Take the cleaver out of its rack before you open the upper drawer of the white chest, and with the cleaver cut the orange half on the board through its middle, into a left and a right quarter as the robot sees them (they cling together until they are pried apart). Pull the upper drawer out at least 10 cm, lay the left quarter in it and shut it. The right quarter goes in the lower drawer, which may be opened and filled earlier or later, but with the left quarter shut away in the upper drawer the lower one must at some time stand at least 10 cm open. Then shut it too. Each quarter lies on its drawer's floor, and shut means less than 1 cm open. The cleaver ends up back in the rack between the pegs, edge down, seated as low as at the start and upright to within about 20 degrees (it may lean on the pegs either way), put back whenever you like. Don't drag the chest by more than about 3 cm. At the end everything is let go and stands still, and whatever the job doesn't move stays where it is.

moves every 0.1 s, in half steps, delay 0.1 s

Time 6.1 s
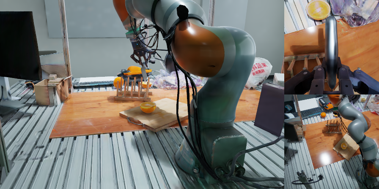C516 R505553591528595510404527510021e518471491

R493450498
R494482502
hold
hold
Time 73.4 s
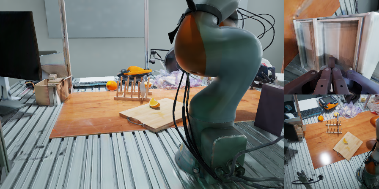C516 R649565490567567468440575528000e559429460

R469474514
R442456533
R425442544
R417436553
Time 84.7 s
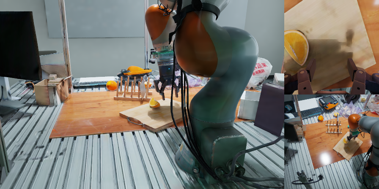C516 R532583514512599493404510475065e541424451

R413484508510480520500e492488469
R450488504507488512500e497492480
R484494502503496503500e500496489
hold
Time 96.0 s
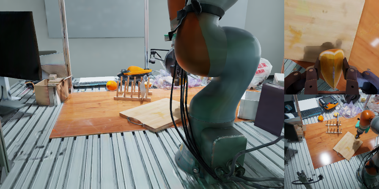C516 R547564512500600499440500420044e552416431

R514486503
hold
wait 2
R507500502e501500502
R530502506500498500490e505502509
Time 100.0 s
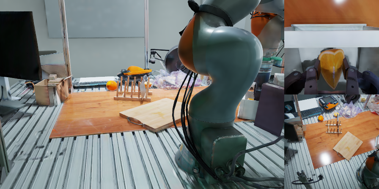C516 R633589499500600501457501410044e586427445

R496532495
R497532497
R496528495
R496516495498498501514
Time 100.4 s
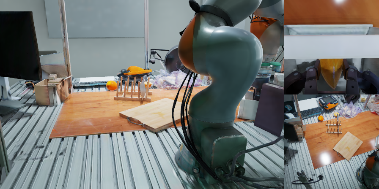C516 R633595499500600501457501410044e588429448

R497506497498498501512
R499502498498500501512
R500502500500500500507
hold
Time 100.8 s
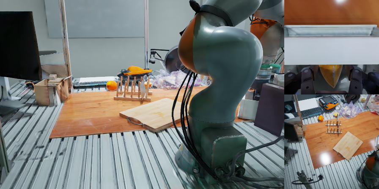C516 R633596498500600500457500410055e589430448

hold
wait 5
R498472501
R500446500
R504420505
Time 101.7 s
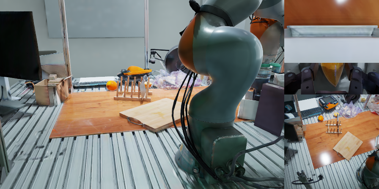C516 R632593497499600500457499410056e588429447

R505408507
R507410508
R507414508
R505448507
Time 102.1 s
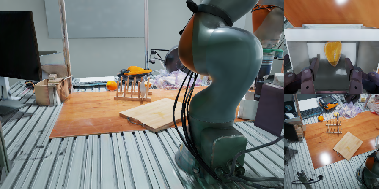C516 R632576497499600499457499410056e582424440

R505478507
hold
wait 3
R491500505496500495500
R480500510493500488500
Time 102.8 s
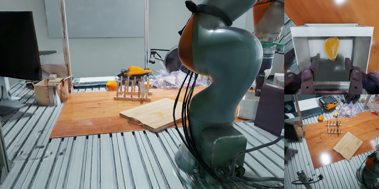C516 R633573498501600499456500410056e578422438

R470500516492496486500
R467498515495496487500
R472498515494498485500
R471498513492498486500
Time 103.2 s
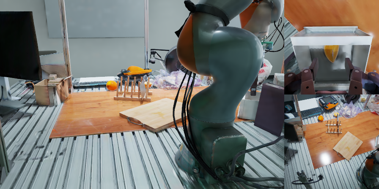C516 R629573500511599495456500410056e574422440

R468500517492496486500
R468500512492496486500
R472502511494496490500
R472504511493498488500
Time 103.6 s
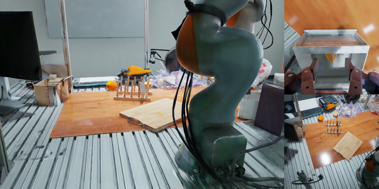C516 R624572503521597490457500410056e568421443

R473506508492500484500
R466508511490496485500
R468508510490496485500
R475516512490496485500
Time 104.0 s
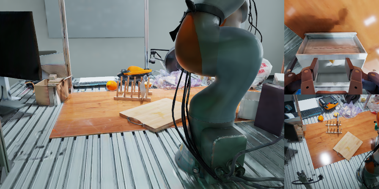C516 R619572505532594485456501410056e563423447

R478524510489496483500
R479530506488498481500
R481526505491498486500
R486528503491496488500
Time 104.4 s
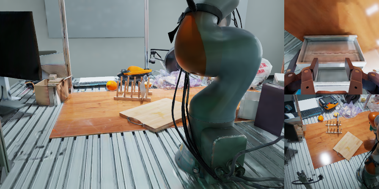C516 R616575507543588480457501410056e558426456

R496530500492498484500
R493534498490498485500
R491536499490498485500
R496526500494500490500
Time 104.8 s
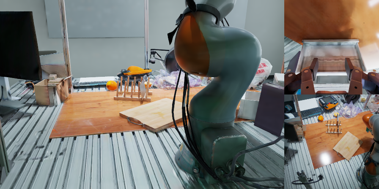C516 R615581507554581475457501410056e553432465

R504522494493498492500
R520518490494500490500
R523522487494500490500
R522522485495500491500
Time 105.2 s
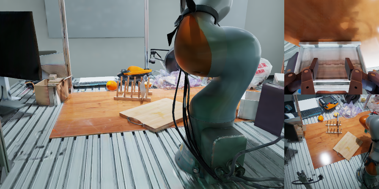C516 R616584506558577473457501410056e550436470

R521522488495500491500
R523514487496500495500
R524508484
R530502482
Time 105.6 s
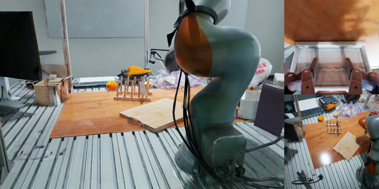C516 R620587505562573471457500410056e549439474

R531502482
R532500483
R531500482
R531500482
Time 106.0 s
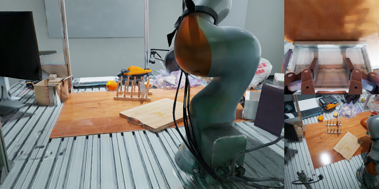C516 R625587502562573471458500409056e551439474

R528500483
R528500483
R530500482
R531500482
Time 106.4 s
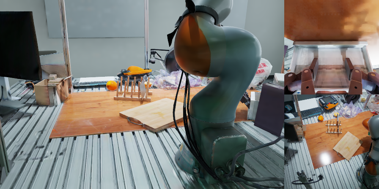C516 R630587500562573471458500409056e553439473

R531502482
R531502482
R531500482
R531500482
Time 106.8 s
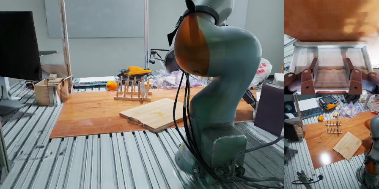C516 R636588497562573471458500409056e555438473

R528500483
R528500483
R530500482
R531500482
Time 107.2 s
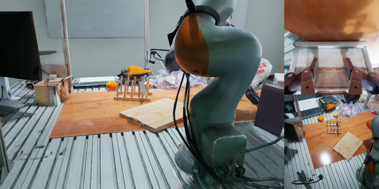C516 R641588495562573471458500409056e557438473

R531502480
R531502480
R526500484
R522500485
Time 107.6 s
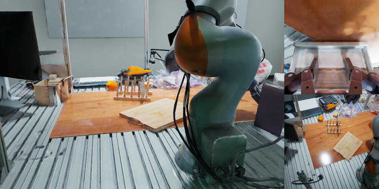C516 R646588492562573471457500409056e559438473

R522500485
R515500488
R507500491
R488488502
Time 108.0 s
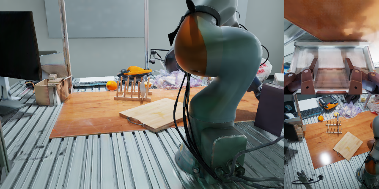C516 R649588491562573471457500410056e560438472

R474476510
R452454525500498500531
R439440536500498500531
R431432543503498501529
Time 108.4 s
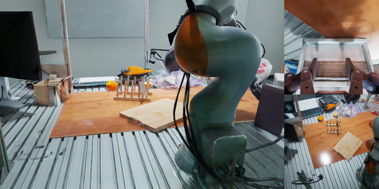C516 R643581492562573469457499410064e558435469

R430432546504498500517
R440440540504498500505
R447450535
R469472520
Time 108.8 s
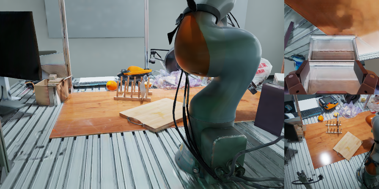C516 R630568499561573470457500410087e553429461

R487490511
hold
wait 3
R498498494499502503500e503498497
R498490479499504509500e514488482
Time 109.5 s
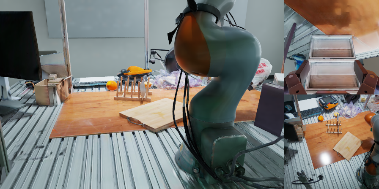C516 R628567500561574471457500410087e553428459

R499476464500510517500e526476456
R498462445503514525500e536464431
R496450439508516531500e538458408
R488438434512516536500e532456387
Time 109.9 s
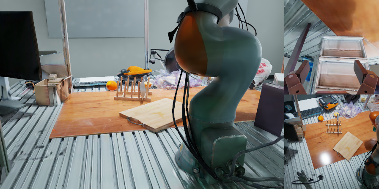C516 R625561490544583467453490412087e557422447

R483426438517514539500e519458375
R477418445521510537500e502464366
R474412454525508533500e484472367
R471410462529504530500e466480372
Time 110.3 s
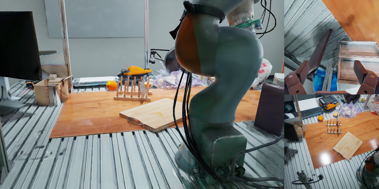C516 R619550480520594474452486414087e560416427

R473410469531500525500e451488384
R476416477531498518500e445496401
R481428484526498512500e445500423
R485444489520498507500e454504447
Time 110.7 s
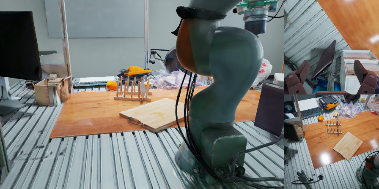C516 R611534475502600493457495410087e552414406

R493466492511500502500e469502469
R502484493e486502486
R501496497
hold
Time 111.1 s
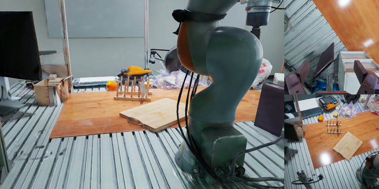C516 R609528474500600500457500410087e546414400

hold
hold
hold
hold
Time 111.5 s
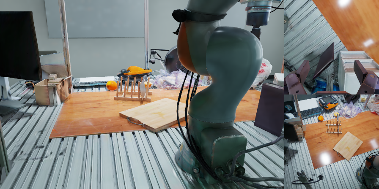C516 R609528474500600500457500410087e546414400

hold
hold
hold
hold
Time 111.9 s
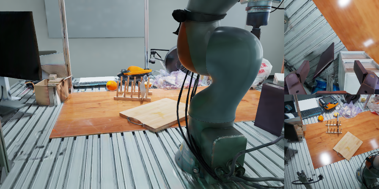C516 R609528474500600500457500410087e546414400

hold
hold
hold
hold
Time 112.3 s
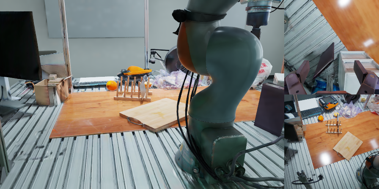C516 R609528474500600500457500410087e546414400

done
